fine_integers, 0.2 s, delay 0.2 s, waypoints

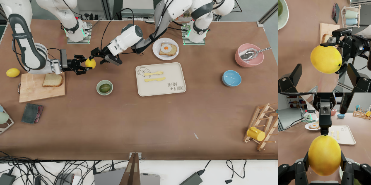R 398 -303 213, -23 94 -26, 97 24 -1, 62. L 391 -269 236, 21 -82 -54, 14 -52 84, 88. Camera 884 8 1035, -33 1 -95, 0 100 1
39837,-30284,21332,-11995,-15204,-9102,6185,39063,-26867,23561,21224,2690,1443,8820

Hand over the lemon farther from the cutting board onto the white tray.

39837,-30285,21332,-11927,-15223,-9058,2205,39851,-29271,22161,21177,2629,1453,8820
